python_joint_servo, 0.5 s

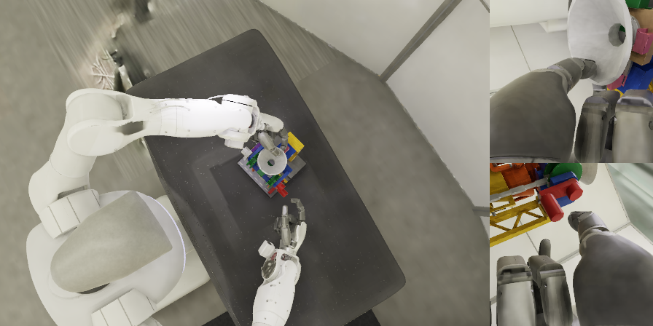R joints 88 -51 -32 86 19 12 25, 521 -118 222, 14 92 36, -70 -17 70, 38, tips -51 -74 197, -46 -118 196, -23 -77 97, -4 -81 91, 15 -88 82. L joints 142 -8 -67 76 43 11 -26, 568 23 340, -6 -77 -63, 61 47 -63, 0, tips -37 93 189, -38 100 189, -21 75 100, -1 76 94, 18 83 84. Camera 385 -87 1322, 8 14 -99, 87 -50 0
right.servo_j([1.541, -0.895, -0.553, 1.504, 0.332, 0.204, 0.430])
right.gripper.move(0.038)
right.move_thumb(-0.051, -0.074, 0.197)
right.move_index(-0.046, -0.118, 0.196)
right.move_middle(-0.023, -0.077, 0.097)
right.move_ring(-0.004, -0.081, 0.091)
right.move_little(0.015, -0.088, 0.082)
left.servo_j([2.471, -0.139, -1.162, 1.320, 0.756, 0.193, -0.457])
left.gripper.move(0.000)
left.move_thumb(-0.037, 0.093, 0.189)
left.move_index(-0.038, 0.100, 0.189)
left.move_middle(-0.021, 0.075, 0.100)
left.move_ring(-0.001, 0.076, 0.094)
left.move_little(0.018, 0.083, 0.084)

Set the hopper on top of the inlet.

right.gripper.move(0.040)
left.servo_j([2.386, -0.130, -1.153, 1.171, 0.638, 0.419, -0.407])
